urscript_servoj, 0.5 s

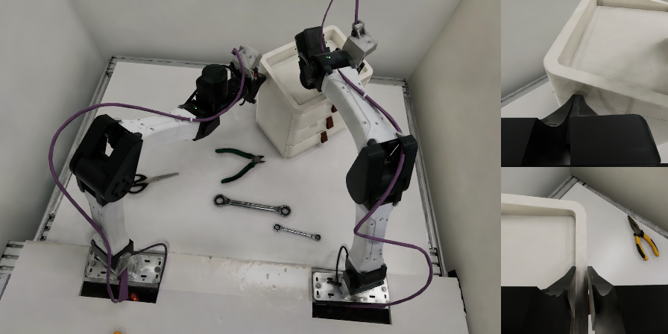R joints 19 119 117 -57 61 56, 491 -255 264, 56 -72 -41, -79 -61 0, 15. L joints -32 111 75 33 7 1, 495 -21 257, 79 -62 -4, -62 -79 0, 0. Camera -123 -25 896, 46 2 -89, 8 -100 2
servoj([0.3391, 2.0709, 2.0425, -0.9997, 1.0730, 0.9742]) # right
rq_move(213) # right
servoj([-0.5536, 1.9378, 1.3166, 0.5747, 0.1172, 0.0189]) # left
rq_move(255) # left

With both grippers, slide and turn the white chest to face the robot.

servoj([0.3419, 2.0790, 2.0606, -1.0185, 1.0598, 0.9818]) # right
rq_move(255) # right
servoj([-0.5539, 1.9422, 1.3146, 0.5636, 0.1203, 0.0170]) # left
